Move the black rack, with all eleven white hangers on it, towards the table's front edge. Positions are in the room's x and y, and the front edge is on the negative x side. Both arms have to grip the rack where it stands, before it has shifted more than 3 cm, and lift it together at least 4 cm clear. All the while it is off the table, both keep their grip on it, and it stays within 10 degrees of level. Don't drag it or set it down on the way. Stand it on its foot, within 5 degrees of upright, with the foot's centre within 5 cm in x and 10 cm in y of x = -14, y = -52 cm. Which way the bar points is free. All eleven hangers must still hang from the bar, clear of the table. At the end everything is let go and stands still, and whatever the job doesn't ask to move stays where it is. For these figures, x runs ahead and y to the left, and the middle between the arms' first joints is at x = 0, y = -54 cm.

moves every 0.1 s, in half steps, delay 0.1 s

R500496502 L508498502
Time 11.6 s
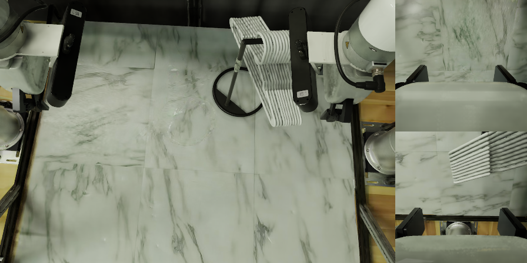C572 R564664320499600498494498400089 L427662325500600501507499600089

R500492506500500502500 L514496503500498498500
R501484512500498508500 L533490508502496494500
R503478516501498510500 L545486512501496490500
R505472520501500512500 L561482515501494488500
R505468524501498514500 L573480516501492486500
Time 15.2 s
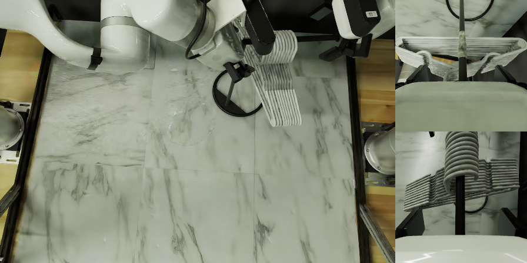C572 R560661351443582494511500401089 L526668348555582519469498595089

R500502500500500500460 L502502502500500500460
R500500500500500500460 L500500500500500500460
R500500500500500500460 L500500500500500500460
R500500500500500500460 L500500500500500500460
R500500500500500500464 L500500500500500500464
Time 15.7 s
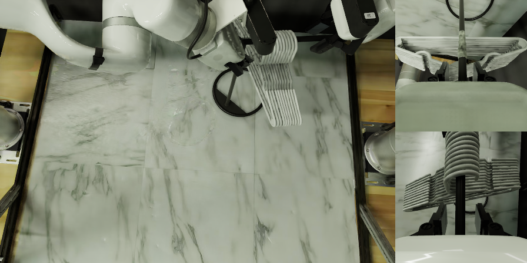C572 R560661351443582494511500401028 L526668348555582520469498595028

R500500500500500500480 L500500500500500500480
R500500500500500500490 L500500500500500500489
R500500500500500500490 L500500500500500500488
R500500500500500500490 L500500500500500500488
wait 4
R500492500 L500492500
R500482500 L500482500
R500464502 L500464500
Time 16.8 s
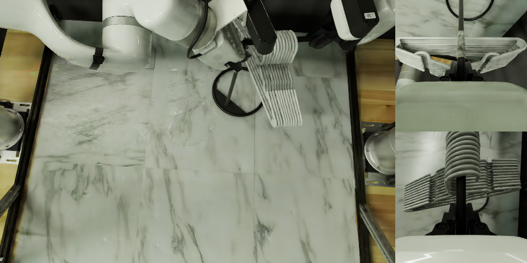C572 R560661351443582493511500401012 L526667348554582519469498595012

R500450502 L500450500
R498442504 L500442500
R498442504 L500442500
R500456504 L502454500
R500468502 L502468500
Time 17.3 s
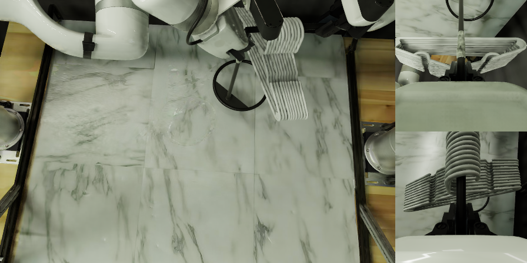C572 R560649351443582493512500401012 L526656348554582520469498595012

R500482502 L500482498
R500492502 L500490498
R500496502 L500494498
R500496502 L500496498
R500496502 L500496498
R500496500 L500494498
R500496500 L500494498
R500496502 L500496498
R498496498 L498496494
R496496492 L495496490
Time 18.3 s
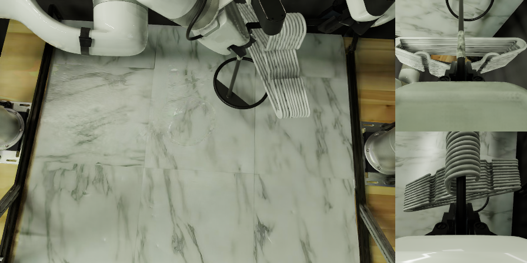C572 R560647351443582493512500401012 L526654348554582520469498595012

R487496479 L489494477
R480496467 L482494465
R471496450 L471494448
R465496438 L464494434
R456496422 L455492416
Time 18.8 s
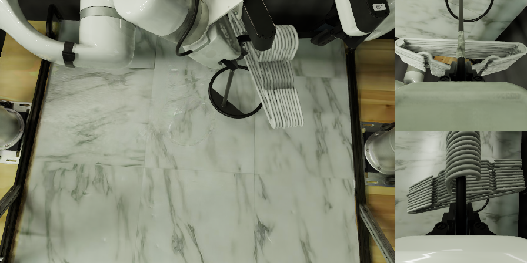C572 R554647340444582494511500401012 L520654338554582520468498595012

R451496411 L451492407
R444496399 L444492395
R440496393 L440492389
R440498389 L438494385
R438498387 L438494385
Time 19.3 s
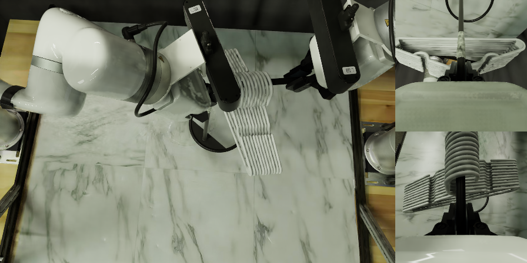C572 R539647314443582494510500401012 L505654311554582520468498595012

R440498389 L438492389
R442498395 L440494393
R447498405 L447496403
R451500415 L451496411
R460506430 L460502426
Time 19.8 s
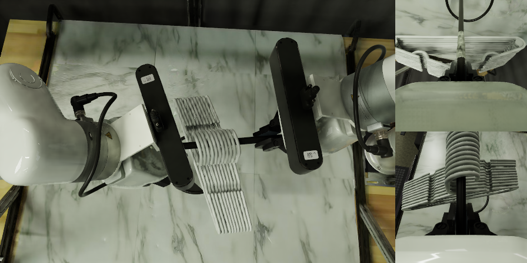C572 R525647288443582494511500401012 L491654286554582520468498595012

R467510442 L467506438
R476518459 L477514455
R482524471 L484520467
R491528484 L491526482
R498532494 L498530492
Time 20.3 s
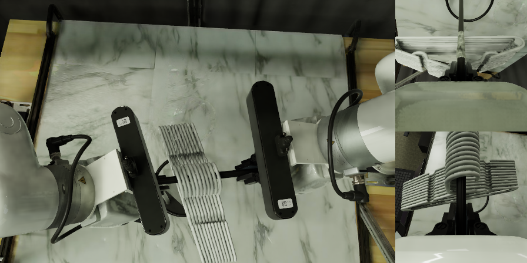C572 R519652278443582494511500401012 L485659275554582520468498595012

R500534500 L500530498
R500534502 L500530498
R500530502 L500526500
R500526502 L500524500
R500520502 L500518500
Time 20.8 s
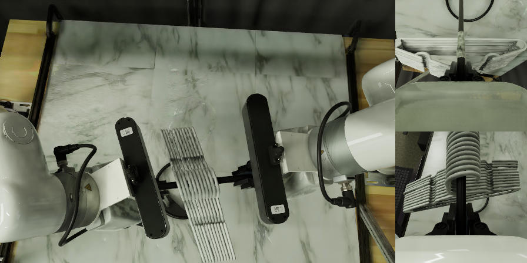C572 R519660278443582494512500401012 L485667275554582520469498595012

R500516500 L500512500
R500508500 L502506498
R500506500 L502504498
R500504502
R500504502
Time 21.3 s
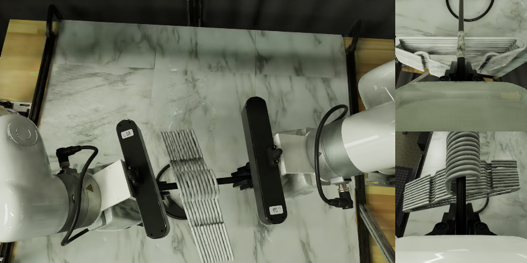C572 R519661278443582493512500401012 L485668275555581520469498595012

R500504502
R500504502
R500504502
R500504502
R500504502
R500504502
R500504502500500500525 L502502498500500500524
R500504502500500500525 L502502498500500500524
R502504500500500498521 L500502500500500500520
R500500498500500500506 L500500500500500500506
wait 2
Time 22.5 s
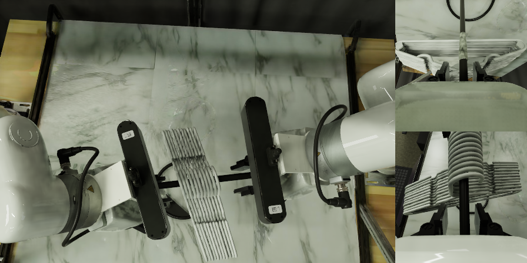C572 R519662278443582494511500401035 L485668275555581520469498595035

hold
hold
R506494502500500500540 L494492498500500500540
R512486501500500500540 L490486497500500500540
R526468503500500500540 L476468493500500500540
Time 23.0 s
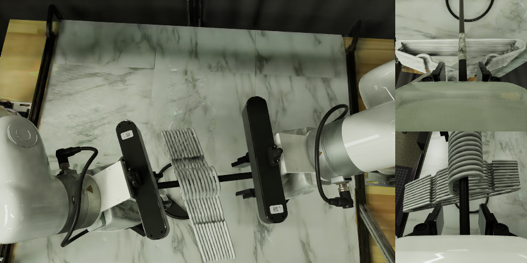C572 R520661278443582494511500401064 L484667275554582520469498595065

R538454506500500500525 L462456494500500500524
R555440509498500502513 L446442495498500498512
R569436512498500502505 L434438500
R575438516 L428440502
R575444516 L428446506
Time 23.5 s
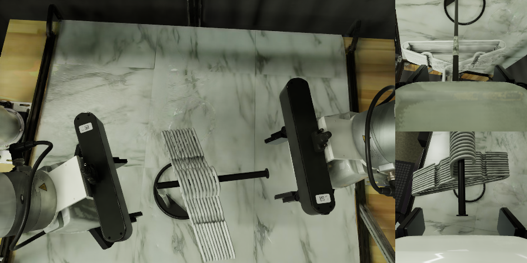C572 R536648281444583494511500401088 L469655274554582521468497595088

R557460511 L446462505
R538470508 L462474504
R518486505 L480488503
R504494502 L494494500
hold
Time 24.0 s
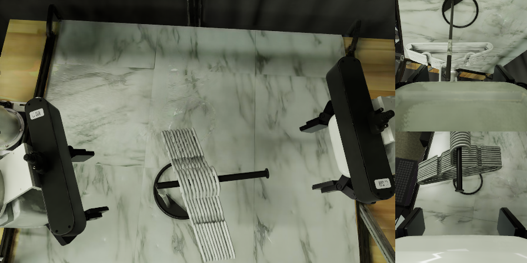C572 R545642283443582493511500401088 L461649275554582520468498595088

hold
hold
hold
hold
hold
